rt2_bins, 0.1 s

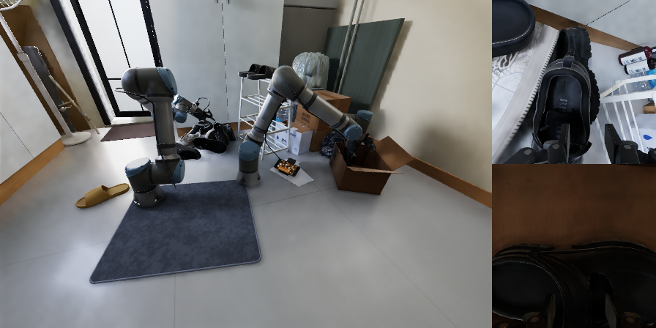R -135 -872 95, -1 0 -100, -90 43 1, 52. L 574 -158 200, 24 -74 -63, -15 -67 72, 38. Camera -847 3 700, 80 -25 -54, -30 -95 0

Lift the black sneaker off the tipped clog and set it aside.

0 128 128 143 128 128 128 103 128 128 128 128 128 128 145
